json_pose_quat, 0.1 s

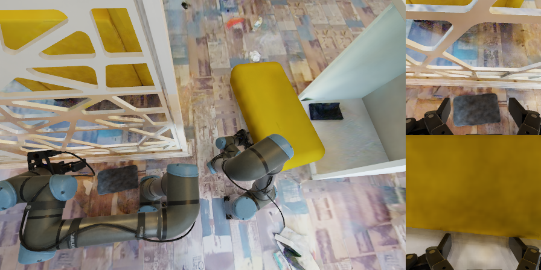R 443 -431 15, 20 -84 -50, -96 -27 6, 87. L 267 517 427, 50 -1 -87, 3 -100 3, 87. Camera 71 -1 1217, 33 -6 -94, -9 -100 4
{"right": {"position": [0.443, -0.431, 0.015], "rotation": [0.324, 0.699, -0.512, 0.380], "gripper": 0.087}, "left": {"position": [0.267, 0.517, 0.427], "rotation": [0.011, 0.966, 0.018, 0.256], "gripper": 0.087}}

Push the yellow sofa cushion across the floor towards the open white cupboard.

{"right": {"position": [0.445, -0.434, 0.025], "rotation": [0.383, 0.687, -0.497, 0.367], "gripper": 0.088}}
